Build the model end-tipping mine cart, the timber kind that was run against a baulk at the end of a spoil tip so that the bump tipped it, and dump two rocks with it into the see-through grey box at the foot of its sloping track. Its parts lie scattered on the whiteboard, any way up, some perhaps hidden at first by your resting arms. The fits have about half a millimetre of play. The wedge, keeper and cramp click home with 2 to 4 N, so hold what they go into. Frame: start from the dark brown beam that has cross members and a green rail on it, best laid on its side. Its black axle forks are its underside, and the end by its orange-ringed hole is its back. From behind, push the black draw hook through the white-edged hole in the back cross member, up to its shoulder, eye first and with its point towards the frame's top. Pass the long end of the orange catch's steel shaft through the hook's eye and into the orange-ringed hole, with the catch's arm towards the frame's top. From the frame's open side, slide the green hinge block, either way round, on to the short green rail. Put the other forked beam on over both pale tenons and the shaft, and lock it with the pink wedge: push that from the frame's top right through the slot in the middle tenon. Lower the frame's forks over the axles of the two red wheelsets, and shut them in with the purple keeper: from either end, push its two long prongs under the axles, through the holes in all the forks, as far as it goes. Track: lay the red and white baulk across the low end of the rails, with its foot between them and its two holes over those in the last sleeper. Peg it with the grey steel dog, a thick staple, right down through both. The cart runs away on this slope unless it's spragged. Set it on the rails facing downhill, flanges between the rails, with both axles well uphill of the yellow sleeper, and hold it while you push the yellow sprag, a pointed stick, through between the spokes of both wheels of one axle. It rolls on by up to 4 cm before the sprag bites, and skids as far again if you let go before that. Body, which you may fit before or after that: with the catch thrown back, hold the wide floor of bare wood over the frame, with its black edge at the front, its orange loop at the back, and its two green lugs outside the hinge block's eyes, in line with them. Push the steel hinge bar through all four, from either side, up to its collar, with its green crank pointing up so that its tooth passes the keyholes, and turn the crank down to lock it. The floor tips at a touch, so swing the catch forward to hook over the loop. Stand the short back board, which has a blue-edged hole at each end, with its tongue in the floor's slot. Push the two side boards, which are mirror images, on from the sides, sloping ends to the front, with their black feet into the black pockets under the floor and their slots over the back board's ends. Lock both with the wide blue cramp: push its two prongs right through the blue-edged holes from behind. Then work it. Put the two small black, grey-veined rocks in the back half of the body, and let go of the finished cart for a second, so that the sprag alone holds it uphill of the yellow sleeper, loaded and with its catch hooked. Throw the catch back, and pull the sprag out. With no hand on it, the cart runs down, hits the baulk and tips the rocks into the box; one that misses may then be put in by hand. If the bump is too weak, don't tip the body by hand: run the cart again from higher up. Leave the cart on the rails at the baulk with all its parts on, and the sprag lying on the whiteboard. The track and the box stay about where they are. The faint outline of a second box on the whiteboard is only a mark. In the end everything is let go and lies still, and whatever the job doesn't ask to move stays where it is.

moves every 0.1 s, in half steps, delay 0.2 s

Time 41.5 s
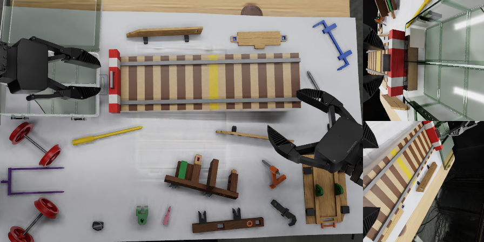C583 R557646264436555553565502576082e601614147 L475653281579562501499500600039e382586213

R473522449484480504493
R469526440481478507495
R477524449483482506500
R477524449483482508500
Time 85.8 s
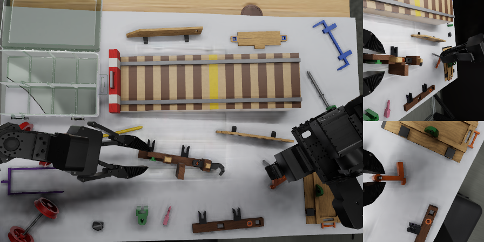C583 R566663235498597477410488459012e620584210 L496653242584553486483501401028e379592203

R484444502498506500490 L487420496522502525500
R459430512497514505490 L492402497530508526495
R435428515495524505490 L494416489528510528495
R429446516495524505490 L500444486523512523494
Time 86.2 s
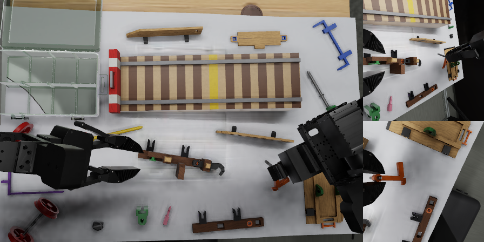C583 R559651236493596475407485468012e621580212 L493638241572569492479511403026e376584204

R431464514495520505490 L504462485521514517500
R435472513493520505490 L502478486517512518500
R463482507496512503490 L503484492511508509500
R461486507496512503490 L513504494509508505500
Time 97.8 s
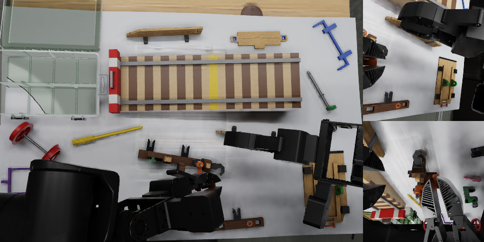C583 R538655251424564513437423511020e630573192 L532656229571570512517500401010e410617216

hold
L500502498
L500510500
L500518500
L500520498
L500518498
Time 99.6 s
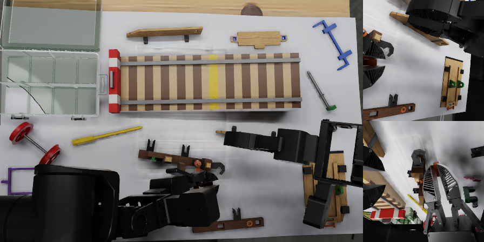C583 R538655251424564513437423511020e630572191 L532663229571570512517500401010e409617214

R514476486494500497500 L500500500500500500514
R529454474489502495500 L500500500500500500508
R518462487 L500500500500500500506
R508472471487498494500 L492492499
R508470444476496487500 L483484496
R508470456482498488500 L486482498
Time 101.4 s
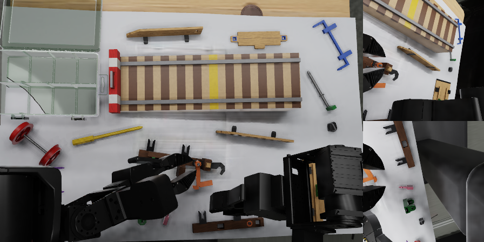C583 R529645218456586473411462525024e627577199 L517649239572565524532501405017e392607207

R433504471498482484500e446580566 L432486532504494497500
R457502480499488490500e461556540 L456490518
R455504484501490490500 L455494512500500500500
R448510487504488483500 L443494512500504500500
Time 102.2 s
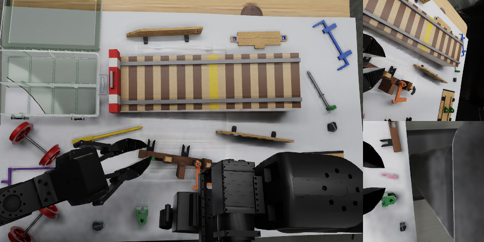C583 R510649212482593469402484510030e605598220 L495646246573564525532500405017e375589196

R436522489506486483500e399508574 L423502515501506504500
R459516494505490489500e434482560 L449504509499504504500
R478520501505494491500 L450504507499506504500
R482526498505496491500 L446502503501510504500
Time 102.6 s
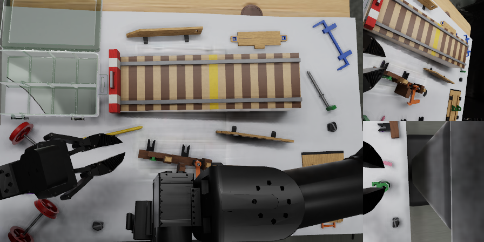C583 R500653210494596472400494503030e591601230 L483646247572566521528500404017e371579191

R481524495503496494500e462484530 L439508508501506506500
R485518496501496494500e468474533 L454506502499506504500
R493512505503498495500 L472506502
R496504503 L478504501498502502500
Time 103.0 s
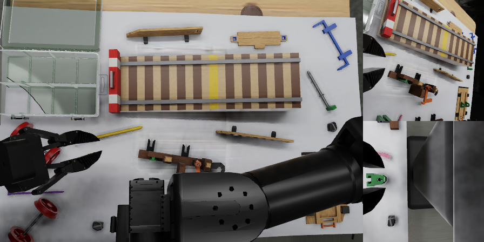C583 R496658210499596473400499500030e584599235 L473647248572568516521500402017e369572187

Re494474517 L477504497
Re493468521 L476504499500502502500
L482504498
L484504500498502502500
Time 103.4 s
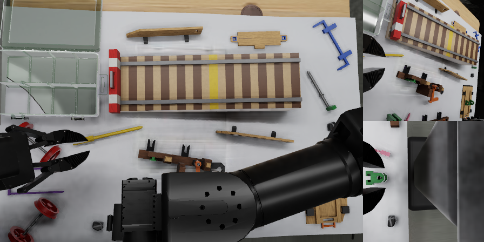C583 R496659210500597474400500501030e582596238 L468647248572568514519500402017e368569185

L484504498
Re494478513 L484502500500502502500
Re494476515 L484502500
L492502499
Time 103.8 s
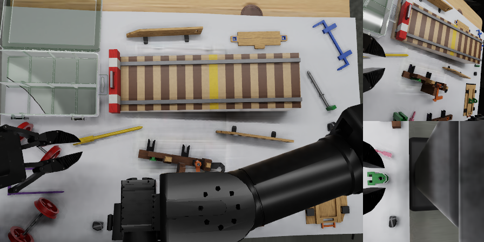C583 R496658210499596474400500501030e582593240 L465648248571569513518500402017e368568184

L496502501
hold
hold
hold
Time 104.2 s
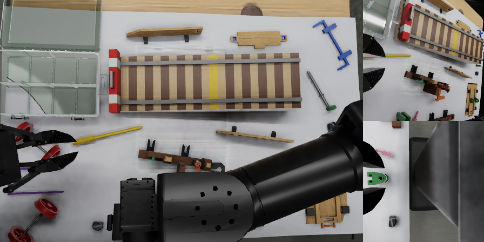C583 R496658210500597474400500500030e581591241 L464648248571569513518500402017e368567184

hold
R499514496
R499526494
R501528492
R501518494
R501514496
R502516498e494498503
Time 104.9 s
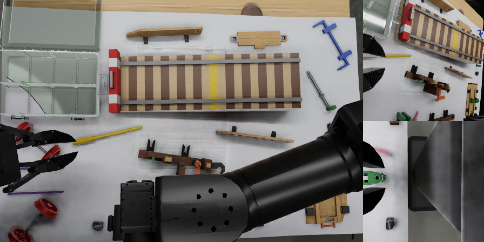C583 R496662209500597474400500500030e581592241 L464648248571569513518500402017e368567184

R501518496502500500500e494498503
R502516498
R499514496
R500512498
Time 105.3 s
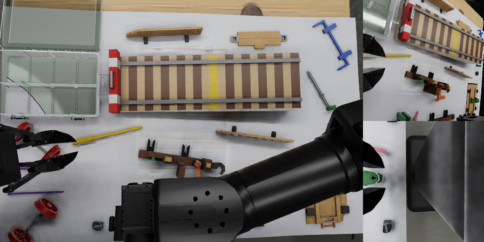C583 R496665208500597475400500500030e580592241 L464648248571569513518500402017e368567184

R502510498
R502506498500500498469
R500504500500500500469
R500502500498500500478
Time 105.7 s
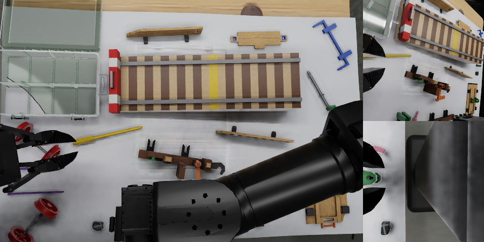C583 R496667208500597475400500500022e580593241 L464648248571569513518500402017e368567184

R500502500498500500483
R500502500500502500483
R500502502500502500483
hold
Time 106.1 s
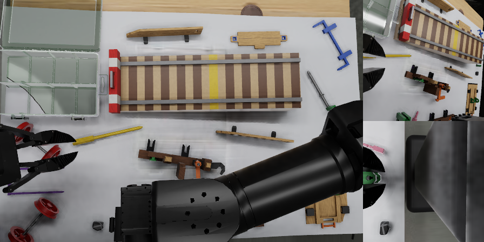C583 R495667208500597475400500500017e580593241 L464648248571569513518500402017e368568184

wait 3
R502488500 L516518502494510501500
R502474500 L533538506488516500500
R504454512503504510490 L541540506477512497500
R509440525505508522490 L538540499467508498500
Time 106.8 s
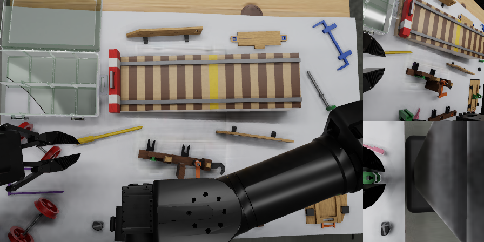C583 R496665207500597474400500501017e582592240 L468652247571570504511495401017e370573188

R512442543505512520490 L530528498469504498500
R512450555504512512490 L522516499473500498500
R508454561501512510490 L514514498473500498500
R507464568500510500490 L513510494475500497500
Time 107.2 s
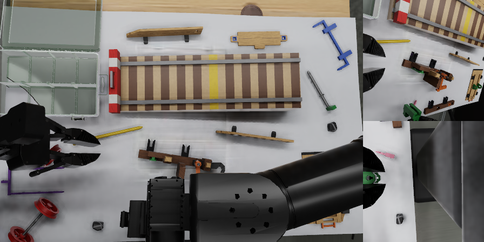C583 R498655215487596477401489508017e591587238 L474658246572568486507473404017e375586196

R504474574499510490490 L511508494475498497500
R501478568498508488490 L511506494477498497500
R500484546501504492490 L506506499486498498500
R499502535501502492490 L505504495484498498500
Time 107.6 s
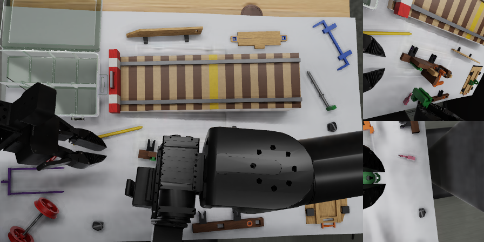C583 R500649227490596475401493515017e593583239 L476660244574563474507456411017e378591201

R498516527499502492490 L507502491478498499500
R500520526499502492490 L507502493479498497500
R500516518497500492490 L504502497486498498500
R499508508 L505504493477496497500
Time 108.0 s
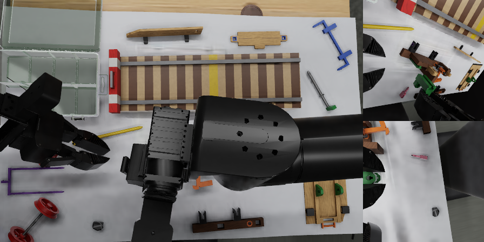C583 R500651233494597475401499517017e590582241 L478661242575557467507444418017e381594204

L509500489471496496500
L505502491479496497500
L503498494483496496500
Re501486504 L502496488481498497500
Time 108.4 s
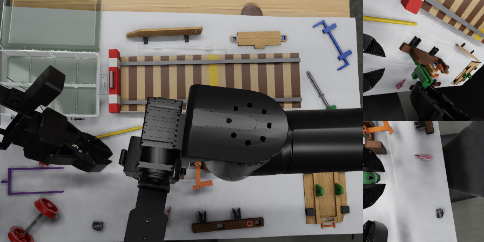C583 R500652234496596474401501517017e588582242 L479661240577549460507430429017e384597206

Re501484506 L504498485479498497500
L505498489484498498500
L501498496492498499500
hold
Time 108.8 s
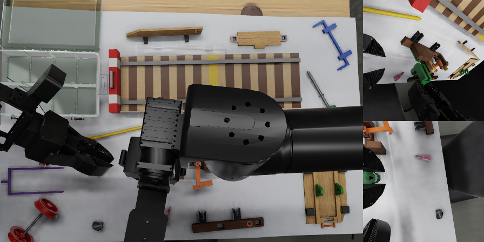C583 R500652234496596473401501517017e588581242 L479661238579543456507422438017e385598207

hold
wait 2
R500502502504500501490
R500504502506500503490
R502506500
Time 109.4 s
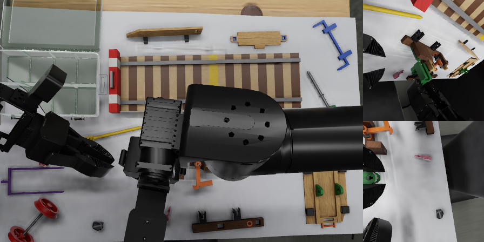C583 R500652234496597475401500517018e588581242 L479660238579542455507422438017e385599207

R502508500
R502506498
R502504498
hold
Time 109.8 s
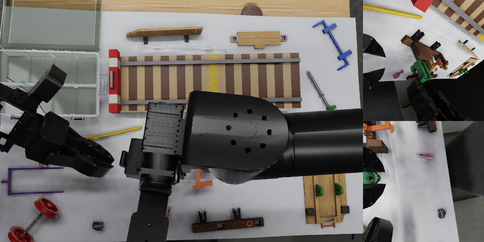C583 R500653234495597477401499516018e589581242 L479660238579542455507421438017e385599207

hold
R502502498
R502500498
hold
R502502500
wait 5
R500500500
R500502500
R500506500
R500508500
R500508500
R500506498
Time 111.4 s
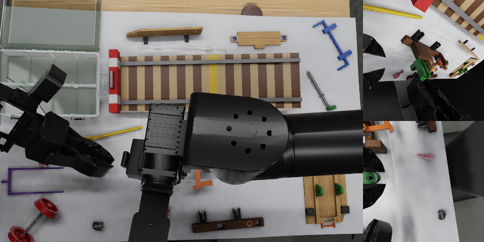C583 R500654234495597476401499517018e589581242 L479660238579542455507422438017e385599207

R500502498
hold
hold
R498500500
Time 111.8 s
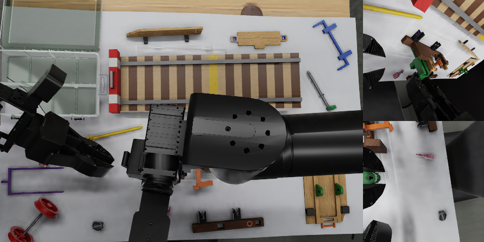C583 R500655234495597476401499517018e589582241 L479660238579542455507422438017e385599207

R498502500
R500510500
R500518500
R500522500
R500520500
R500514498
R500512498
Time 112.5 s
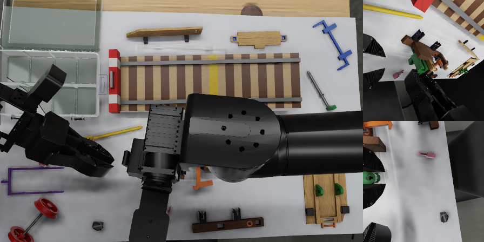C583 R500659234495597476401499517018e588583241 L479660238579542455507422438017e385599207

R500514500
R500514500
R500514500
R498512498
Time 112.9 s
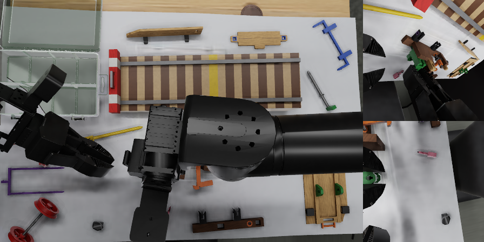C583 R500661234495597476401499517018e588584241 L479660238579542455507422438017e385599207

R498508498
R500502500
hold
hold
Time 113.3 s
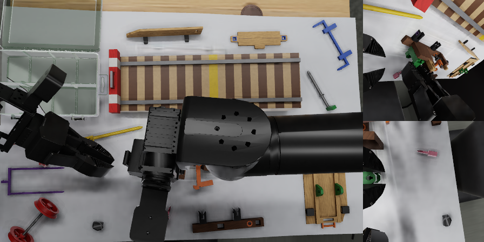C583 R500663234495597476401499517018e588585241 L479660238579542455507422438017e385599207

R500500500498500500514
R500500500498500500508
R498500502500500500506
hold
hold
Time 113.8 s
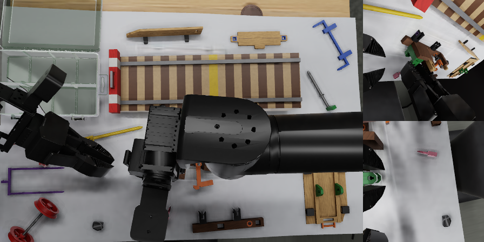C583 R500663234495597476401499516024e588585241 L479660238579542455507422438017e385599207

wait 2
R501486504
R501474506
R501466510
R501466510
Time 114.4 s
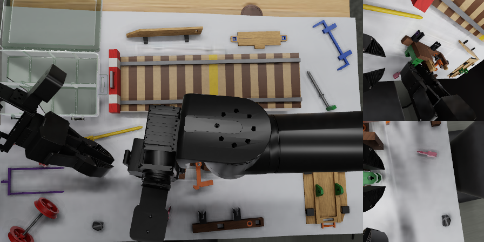C583 R500661234495597475401499516024e588584241 L479660238579542455507422438017e385599207

R520462499495498509500
R539460489490494517500
R554476482489492522500
R561488475487490524500
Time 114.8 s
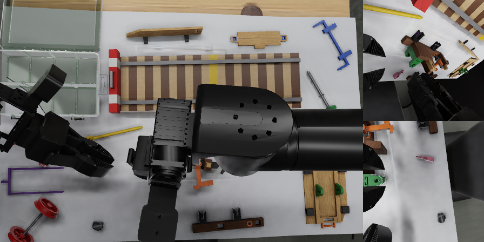C583 R504654234490595471401494514024e594581238 L479660238579542455507422438017e385599207

R557498474489492520500
R557502476494494513500
R563506471495492509500
R566506465495492509500e549504445
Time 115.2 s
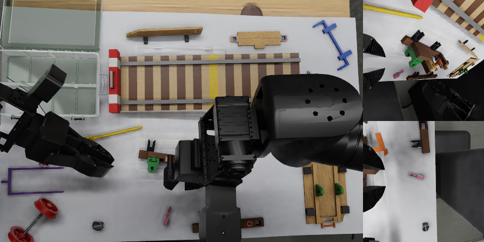C583 R516653229479591464402481508024e608580228 L479660238579542455507422438017e385599207

R543506476497496506500e531506461
R541506478502496498500
R555508472507492493500
R566510465507492491500
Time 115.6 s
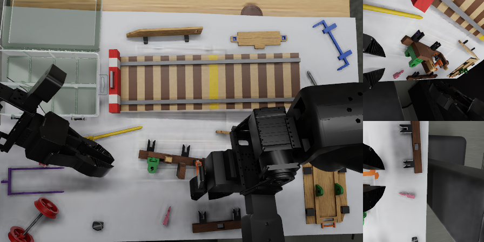C583 R527654224478590462403478504024e616579220 L479660238579542455507422438017e385599207

R543506474503494494500
R535510477507494489500
R539514476512494484500
R539512472510496484500
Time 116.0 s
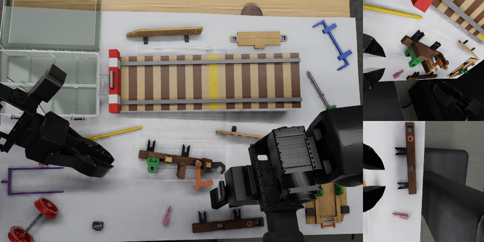C583 R537656220486593467401485498024e620577214 L479660238579542455507422438017e385599207

R529510478506498487500
R520514481505498491500
R512516484503498494500
R510514486501498494500
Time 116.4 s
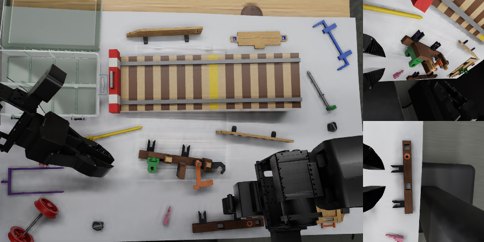C583 R544660216496596473400495496024e622576210 L479660238579542455507422438017e385599207

R509512489501498496500
R507512489501500496500
R507510489501500496500
R509510489501498496500
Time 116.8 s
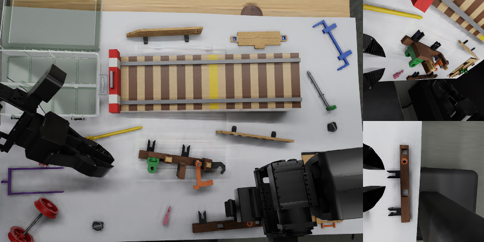C583 R545662215499597475400498495024e623577210 L479660238579542455507422438017e385599207

R507508491501498496500
R503504494e501510492
R499502494e501508494
hold
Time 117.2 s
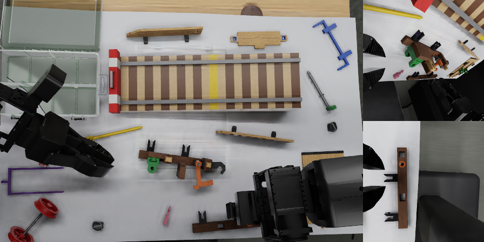C583 R547664214502597476400501494024e623578209 L479660238579542455507422438017e385599207

hold
hold
R499512496
R501524494
R503526492496502499500
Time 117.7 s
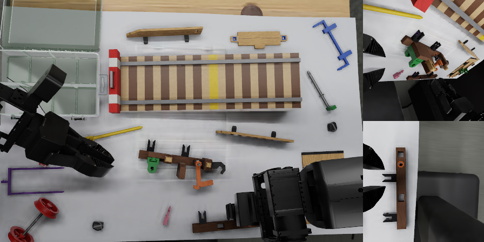C583 R546665213502597477400501494024e622579209 L479660238579542455507422438017e385599207

R501516494
R499514496
R501514496
R503516495
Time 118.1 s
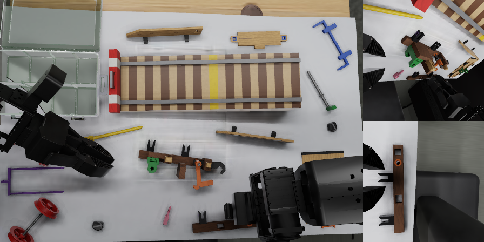C583 R546669212502597475400501495024e622581209 L479660238579542455507422438017e385599207

R501516496
R501516494
R501512494
R501508496
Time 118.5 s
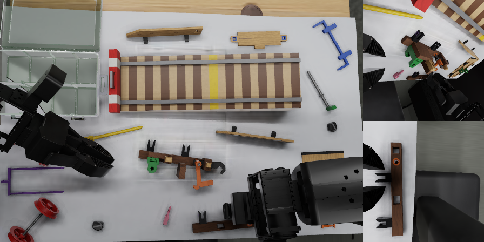C583 R547672212502597475400501495024e621582209 L479660238579542455507422438017e385599207

R500504498500500500475
R502502500500500500475
R502502498500500500482
R502502498500500500485
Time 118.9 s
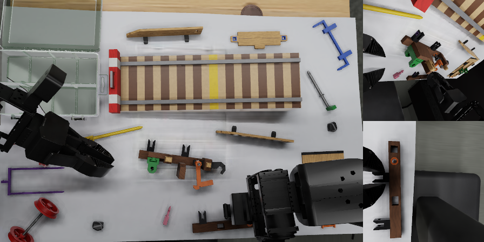C583 R547672211502597475400501495015e621582209 L479660238579542455507422438017e385599207

R502502498500500500485
R502502498500500500485
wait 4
R502488498
R502474498
R499448510497500505490
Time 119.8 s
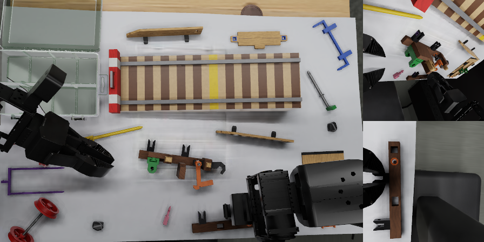C583 R547672211502597475400501494015e622581209 L479660238579542455507422438017e385599207

R497430523495500509490
R487420552490500516490
R477414570483500523490
R473434582490506517490
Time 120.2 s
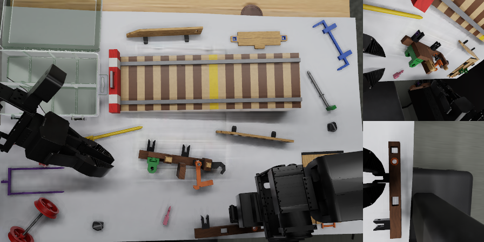C583 R545659212496594467400493494015e622578210 L479660238579542455507422438017e385599207

R470456573497508508490
R466462559497506505490
R475474542e483508523
R472482544504506497490e481510525
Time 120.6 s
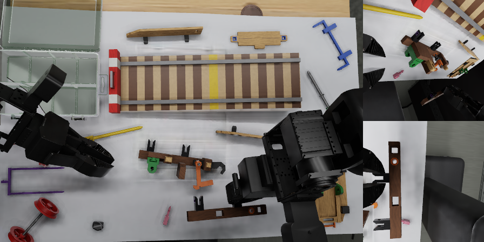C583 R539648226486591461401484499015e619576216 L479660238579542455507422438017e385599207

R458484548503512494490
R451480555505512493490
R469486541505508495490
R467496537509508491490
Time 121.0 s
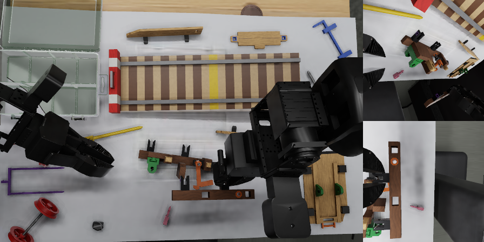C583 R532645235487592464401488505015e614577223 L479660238579542455507422438017e385599207

R461504538510512486490
R458504534511510488490
R469504526509508491490
R484500514505504493490
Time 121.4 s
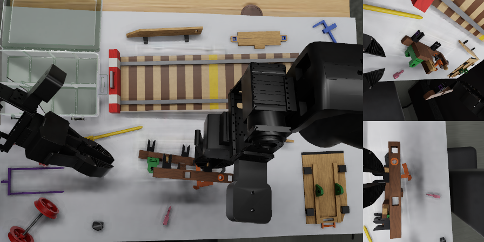C583 R524646243492596471401496513015e608577229 L479660238579542455507422438017e385599207

R489506508e486488516
R491514507501502496490e486488516
R493514509
R493512509504502497490
